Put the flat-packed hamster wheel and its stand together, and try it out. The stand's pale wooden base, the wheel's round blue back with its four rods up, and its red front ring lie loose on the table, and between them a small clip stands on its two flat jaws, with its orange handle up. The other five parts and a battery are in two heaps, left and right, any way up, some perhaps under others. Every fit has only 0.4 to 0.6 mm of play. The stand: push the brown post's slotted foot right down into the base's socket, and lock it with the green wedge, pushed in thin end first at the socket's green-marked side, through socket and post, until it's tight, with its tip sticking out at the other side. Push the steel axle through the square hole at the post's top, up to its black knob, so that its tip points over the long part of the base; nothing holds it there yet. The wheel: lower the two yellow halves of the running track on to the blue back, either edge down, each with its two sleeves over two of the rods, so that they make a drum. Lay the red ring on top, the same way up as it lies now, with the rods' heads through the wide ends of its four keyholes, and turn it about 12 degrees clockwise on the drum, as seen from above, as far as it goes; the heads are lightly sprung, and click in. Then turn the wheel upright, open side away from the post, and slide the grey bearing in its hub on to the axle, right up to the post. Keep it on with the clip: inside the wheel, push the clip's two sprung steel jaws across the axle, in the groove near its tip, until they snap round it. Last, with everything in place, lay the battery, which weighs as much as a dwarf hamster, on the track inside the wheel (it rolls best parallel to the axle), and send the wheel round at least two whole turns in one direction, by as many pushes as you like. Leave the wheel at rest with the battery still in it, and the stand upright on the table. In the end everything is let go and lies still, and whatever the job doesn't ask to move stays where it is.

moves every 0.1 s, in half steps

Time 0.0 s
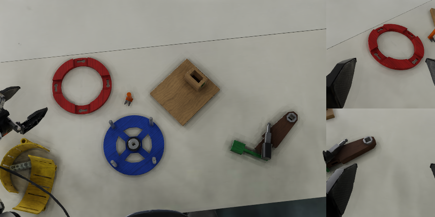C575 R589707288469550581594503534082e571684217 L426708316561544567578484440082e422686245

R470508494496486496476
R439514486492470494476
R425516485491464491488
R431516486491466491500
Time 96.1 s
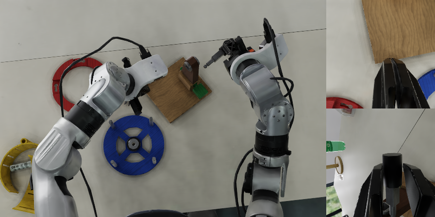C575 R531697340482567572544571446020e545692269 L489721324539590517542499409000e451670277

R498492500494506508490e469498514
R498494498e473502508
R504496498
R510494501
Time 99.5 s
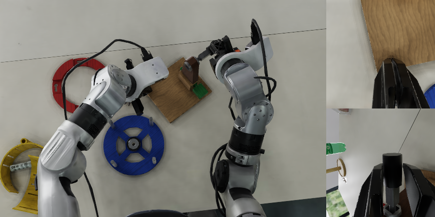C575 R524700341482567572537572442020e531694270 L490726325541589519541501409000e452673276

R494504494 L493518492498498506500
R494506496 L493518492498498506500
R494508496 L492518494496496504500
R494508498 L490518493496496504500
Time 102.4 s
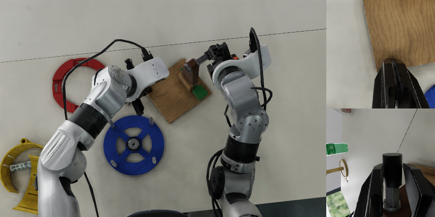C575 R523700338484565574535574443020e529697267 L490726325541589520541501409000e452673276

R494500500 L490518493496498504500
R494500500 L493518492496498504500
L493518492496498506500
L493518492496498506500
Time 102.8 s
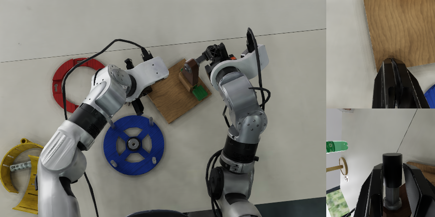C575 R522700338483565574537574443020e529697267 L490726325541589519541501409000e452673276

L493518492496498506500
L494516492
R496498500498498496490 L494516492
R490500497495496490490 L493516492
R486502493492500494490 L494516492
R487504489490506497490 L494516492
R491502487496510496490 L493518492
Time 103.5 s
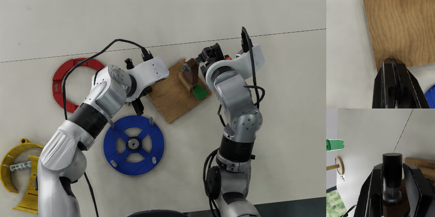C575 R520700337485568572537571440020e527697268 L490726325541589519541501409000e452673276

R493498488503512490490 L493516492
R489498491505502490490 L494516492
R492498496505494490490 L493516492
R494502498500494498490 L493518492
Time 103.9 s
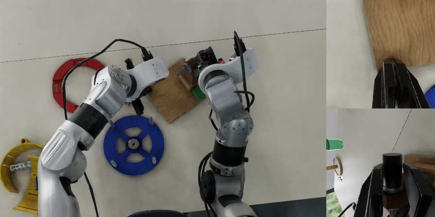C575 R517700335488568573540570441020e525698266 L490726325541589520541501409000e452673276

R492504496496496506490 L494516492
R493504492496504506490 L492516494496498504500
R493504490498510502490 L493518492
R493500492500504498490 L494516492
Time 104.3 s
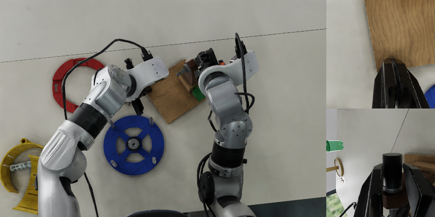C575 R517700335489568573536571439020e524698266 L490726325541589519541501409000e452673276

R490500495500496496490 L494518492496498504500
R490502497500492496490 L493518492496496504500
R490502497500494498490 L493518492496498504500
R490502497 L494518492
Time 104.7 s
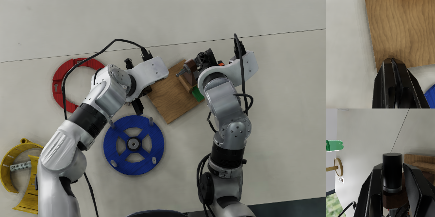C575 R517700334489568573538571440020e524698266 L490726325541589519541501409000e452673276

R492502498 L493518492496496504500
R492502498 L493518492496498504500
R492502498 L494518492
R492502500 L493518492496498504500
R492502500 L493518492496498504500
R492502498 L494518492496498504500
R492502498 L493518492496496504500
R492502498 L494518492496498504500
R492502498 L494518492
R492502500 L493518492496498504500
R492502500 L494518492
R496502500 L494518492496498504500
R498498500500500500490 L493518492496498504500
L494518492496498504500
L494518492496498504500
R498498500500500500532 L493518492496498504500
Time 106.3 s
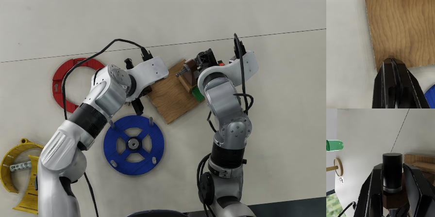C575 R517700334488568573538571440023e524698266 L490726325541589519541501409000e452673276

R498498500500500500532 L494518492496498504500
R502498500500500498524 L494518492496498504500
R512500503500504498506 L493518492496498504500
R512500501 L494518492496498504500
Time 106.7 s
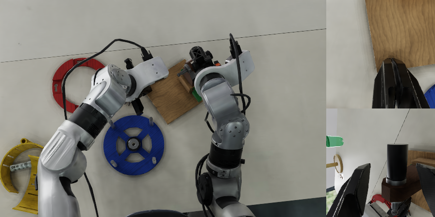C575 R515700334487568572539571441050e524698266 L490726325541589519541501409000e452673276

R510500501 L494518492496498504500
R508500500 L494518492496498504500
R506502500 L494518492496498504500
R504502500 L494518492496498504500
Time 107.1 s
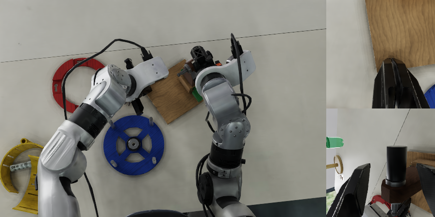C575 R516700334488568573539571441051e524698266 L490726325541589519541501409000e452673276

L494518492496498504500
L494518492496498504500
L494518492496498504500
L494518492496498504500
L494518492496498504500
L494518492496498504500
L494518492496498504500
L494518492496498504500
L494518492496498504500
L494518492496498504500
L494518492496498504500
R502492494 L494490494498498502500
R503484486502500498500 L494460496500500500500
R503478480 L485432485495496490540
R501476478502496498500 L485408479493492478540
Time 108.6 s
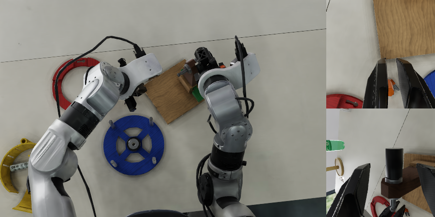C575 R518697332490567574539571441051e525698266 L485720325541589520545500411021e448670276

R497480480506496500500 L484430471491484475540
R497484486500496500500 L499460478495490484540
R497484484e632480512 L497478478495490484533
R496468496511486485500e635472516 L485482477495484482517
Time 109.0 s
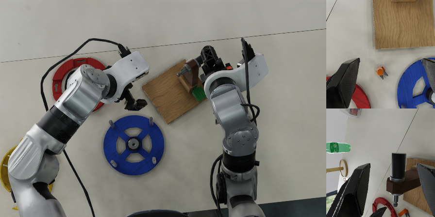C575 R522691331494563578543572445051e534698266 L482713321548585521552492415075e440669273

R482474501518474475500 L476480472493478478505
R467470512528462470500 L482478471495478478500
R499456522537468460500 L482478473495480478500
R495456520537466460500 L482478473497480478500
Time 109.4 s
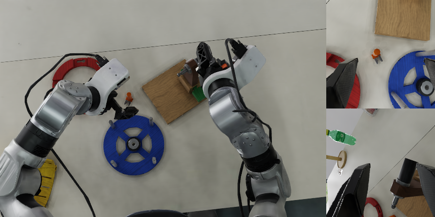C575 R519686333490551586567567468051e547693267 L476712316553581525563483424078e431672267

R493458516535464460500 L480478475497478478500
R491468509531462458500e524484499 L466476462496468472500
R492474506527460458500e520484499 L451474453494460468500
R498484500521460457500 L438468440496454470500
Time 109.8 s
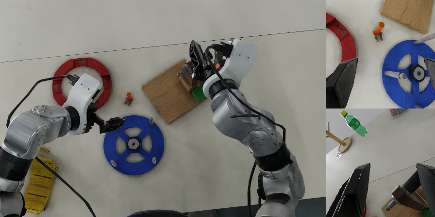C575 R516682334478540589587550499051e553689267 L466713308556575534576470442078e423677255

R504492494517460455500 L434460438500454474500
R505504484509458454500 L428460431501458486500
R503516478503458454500 L428456435504464496500e468476394
R514530469495458456500e528470494 L426458435503472512500e482468407
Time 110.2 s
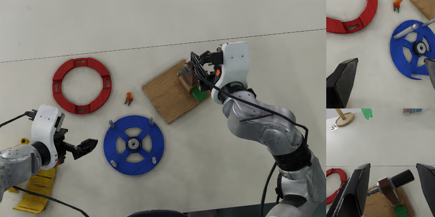C575 R516685331467544583594522526051e560683266 L451711294548575545587464467078e415675234

R520536461489458457500e524472493 L420460435504478526500
R535540456483462457500 L414464437504484540500
R545544453479466455500 L412470434503486544500
R530526472486478473500 L425490445502492540500
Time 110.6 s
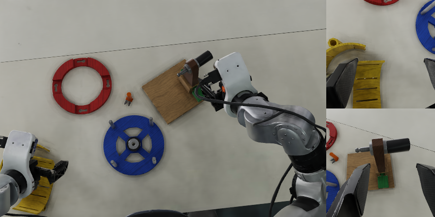C575 R521693322462562568588501548051e564678264 L436707282526583549596484477078e414671221

R517510489493492490500 L439514452498494534500e509496452
R508492504 L454524467496496528500e506486460
R507486508 L467520476497498520500
R507486508504504504500 L484504495503500510500
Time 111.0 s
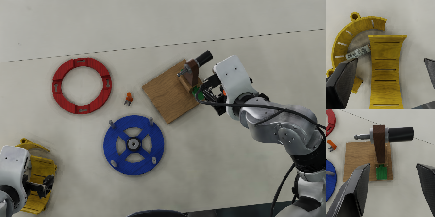C575 R521695321462566565586499551051e565677264 L428710277512587548598498479078e415671215

R507488508504504504500 L490504495
R507486508504504502500e506492496 L496502494
R506492506e506490496 L496502494
R502496502 L498504494
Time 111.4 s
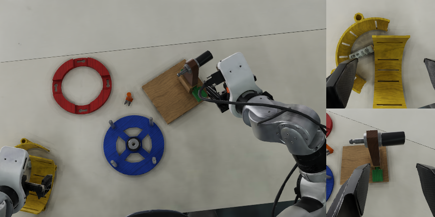C575 R523693322463564567587499549051e565676264 L428710277511587549598500479078e415671215

R496502498 L498506492
L498504496
hold
hold
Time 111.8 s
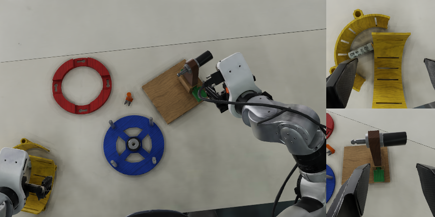C575 R522693322463564567587499549051e566676263 L428711276511587548598499479078e416672214

hold
hold
hold
L505502512514502497500
L509504525530502494500
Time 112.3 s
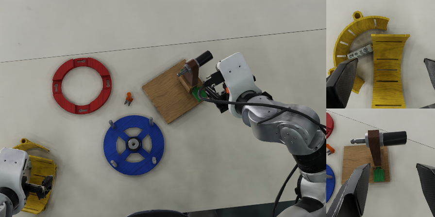C575 R523693322463564567587499549051e566676263 L428711277513585552598498480078e416673213

L505504520526502498500
L501500512514502501500
L502498504
hold
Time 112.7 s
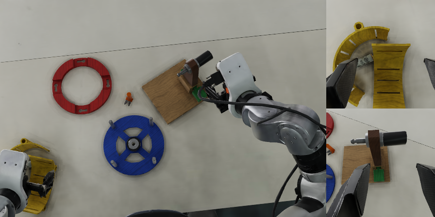C575 R523693322463564567587499549051e566675263 L428711279513580559598499479078e418677211

hold
hold
L505520510
L507540520
L505546524
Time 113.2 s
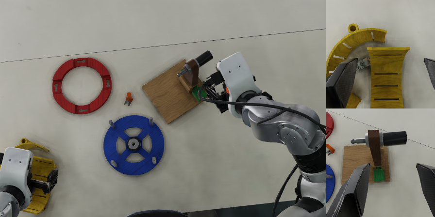C575 R523693322463564567587499549051e566675263 L430715281515579559598498478078e418678212

L503544520
L503536518
L503532516
L501522512
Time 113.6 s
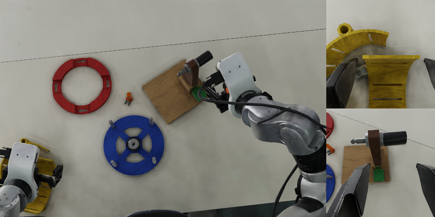C575 R523693322463564567587499549051e566675263 L430721284515580559598498478078e418681215

L500514508
L500506504
hold
L500498502502500502460
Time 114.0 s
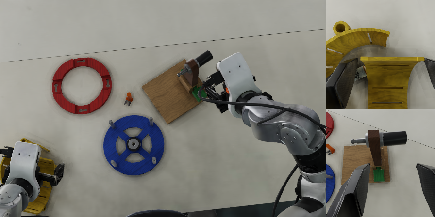C575 R523693322463564567587499549051e566675263 L430723285514580558598498478071e418681215

L500498502502500502460
L500498502502500500460
L500498502502500500460
L500498502502500500460
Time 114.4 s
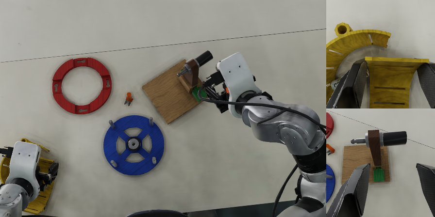C575 R523693322463564567587499549051e566675263 L430722285514580559598499479054e418681215

L500500500500500500460
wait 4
L504486500
L510472501
L514466501
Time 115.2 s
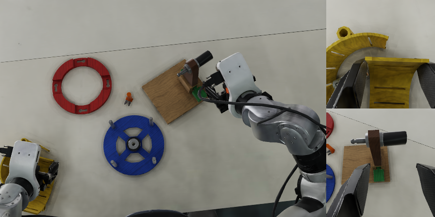C575 R523693322463564567587499549051e566675263 L431720285514579559598499479054e418681216

L514466501
L510476499
L508482500
L504490500
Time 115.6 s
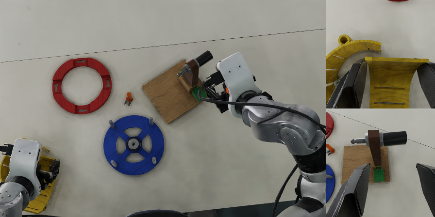C575 R523693322463564567587499549051e566675263 L433716285514580559598499479054e417681217

L502494500
hold
hold
hold
hold
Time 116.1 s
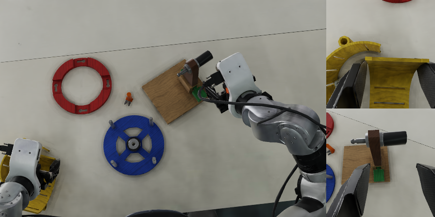C575 R523693322463564567587499549051e566675263 L433715285514579559598499478054e417680218

L500468500
L500440500
L502428500
L502434498e486438503
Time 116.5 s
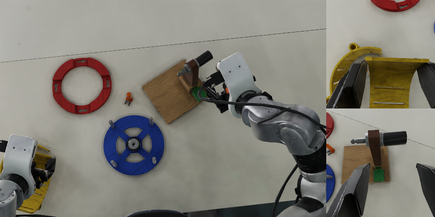C575 R523693322463564567587499549051e566675263 L433707285513580558597501477054e415675220

L502450500e490444497
L502460506504498496490
L501472510506498494490
L500486504
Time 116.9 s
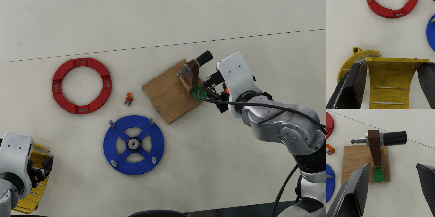C575 R523693322463564567587499549051e566675263 L433701285514579559597500477054e414668219

L498496502
hold
hold
hold
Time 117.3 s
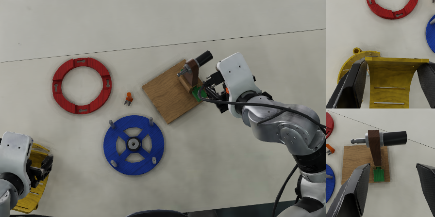C575 R523693322463564567587499549051e566675263 L433700285514579559597499477054e414668219

hold
hold
L498500504500498496490e500502500
L499496512505494488490e502512502
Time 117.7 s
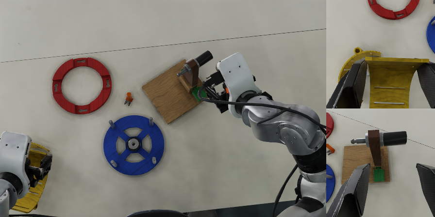C575 R523693322463564567587499549051e566675263 L433700286514579560598498479054e414669220

L500492526512488473490e504530504
L504490540517484457490e507548508
L507490551520484443490e511560517
L514490561520486433490e516568529
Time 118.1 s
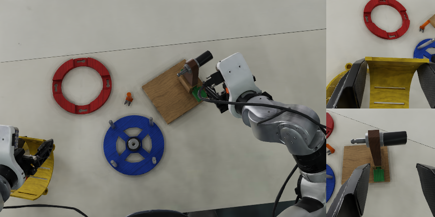C575 R523693322463564567587499549051e566675263 L434698294529565570595472486054e416678222

L526492572519490425490e523572544
L545490581519496421490e530572560
L567490584515504419490e540568573
L591486586513514419490e549560583
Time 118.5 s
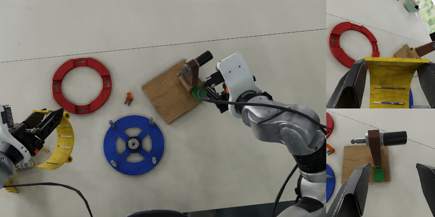C575 R523693322463564567587499549051e566675263 L443695309553535578571431483054e422690233

L613478585513524425490e556546594
L634470576510532432490e562532596
L648462565508538442490e564516594
L653456549507540454490e565502586
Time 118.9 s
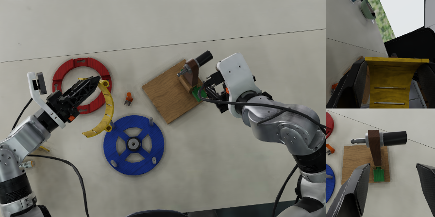C575 R523693322463564567587499549051e566675263 L465688323573503568532411469054e433696249

L646456533506538464490e562494574
L631458518508534474490e554490559
L606462506507528482490e543488547
L574470499507520490490e528488530
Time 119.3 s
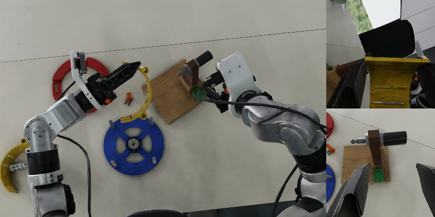C575 R523693322463564567587499549051e566675263 L485683327583489554512407464054e441696259

L542478495506512496490e515492517
L524482493506508500490
L520480493506508500490
L518480493506508498490
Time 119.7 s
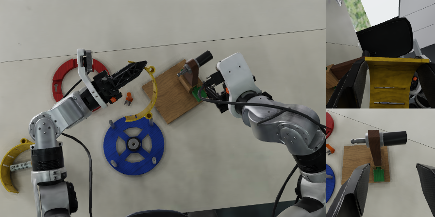C575 R523693322463564567587499549051e566675263 L487683327584489553510407464054e442695260

L518480493506506498490
L516480493508506500490
L512482495506504500490
L508490496
